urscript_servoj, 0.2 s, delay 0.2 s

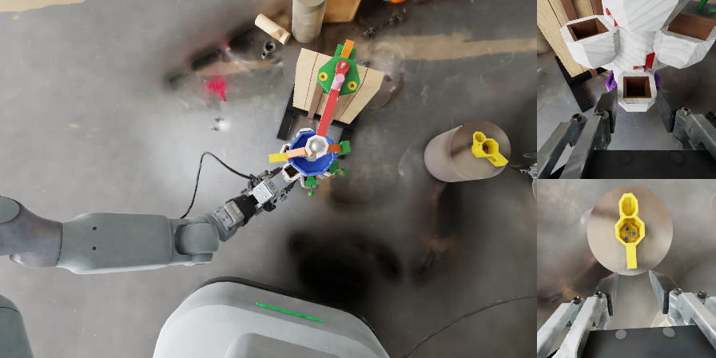R joints 5 27 -62 69 28 -29 -53, 499 -437 232, 10 15 -98, 84 -55 0, 39. L joints 25 -37 80 -100 -49 -19 -31, 358 70 160, 67 -54 -51, -64 -77 -1, 40. Camera 289 69 967, 5 7 -100, 23 -97 -5
servoj([0.0795, 0.4723, -1.0798, 1.2036, 0.4961, -0.5132, -0.9275]) # right
rq_move(156) # right
servoj([0.4322, -0.6539, 1.4027, -1.7490, -0.8605, -0.3287, -0.5415]) # left
rq_move(154) # left

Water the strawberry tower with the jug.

servoj([0.0301, 0.5364, -1.0848, 1.1258, 0.5072, -0.4741, -0.8960]) # right
rq_move(167) # right
rq_move(255) # left
